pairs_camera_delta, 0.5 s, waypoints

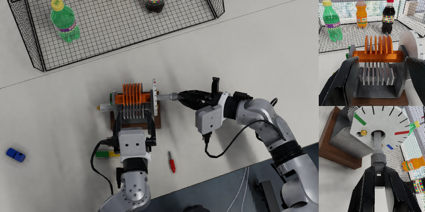R 54 -20 853, -89 -21 41, -4 -85 -52, 10. L -55 21 809, -6 -88 47, 100 -6 2, 55. Camera 917, 0 -31 -95

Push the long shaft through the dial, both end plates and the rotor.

R: position x=-5 y=-1 z=-1 rotation rx=-3.8 ry=-0.2 rz=-0.1 grip=-10 | L: position x=+0 y=+0 z=+0 grip=+1
